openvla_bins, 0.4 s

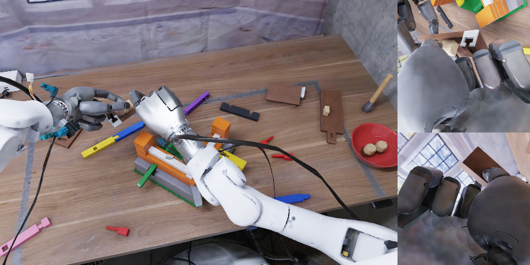R -134 -77 789, -27 -37 89, 39 80 45, 8, tips -27 -149 243, -27 -165 246, -8 -135 151, 11 -139 143, 32 -146 135. L -182 -70 772, 86 9 50, -48 -21 85, 25, tips -21 149 240, -20 181 239, 0 141 147, 18 144 139, 35 150 128. Camera 883, 0 -56 -83

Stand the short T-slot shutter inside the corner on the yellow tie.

128 129 129 128 128 128 0 128 128 128 128 128 128 128 128 128 128 128 128 128 128 128 109 126 117 128 128 128 77 128 128 128 128 128 128 128 128 128 128 128 128 128 128 128
